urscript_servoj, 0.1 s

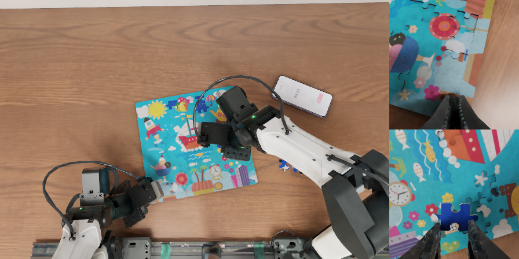R joints 34 100 58 -36 -6 -49, 272 -47 62, 12 20 -97, 99 -12 10, 24. L joints 2 55 4 -21 38 61, 138 157 20, 28 -60 -75, -90 -43 1, 0. Camera 27 30 890, 33 1 -95, 0 -100 -2
servoj([0.6003, 1.7390, 1.0161, -0.6324, -0.1065, -0.8607]) # right
rq_move(189) # right
servoj([0.0382, 0.9547, 0.0754, -0.3744, 0.6673, 1.0622]) # left
rq_move(255) # left

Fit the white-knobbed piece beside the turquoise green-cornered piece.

servoj([0.6822, 1.8748, 1.1880, -0.6740, -0.1053, -0.8457]) # right
rq_move(200) # right
servoj([0.0362, 0.9596, 0.0624, -0.3962, 0.6225, 1.0748]) # left
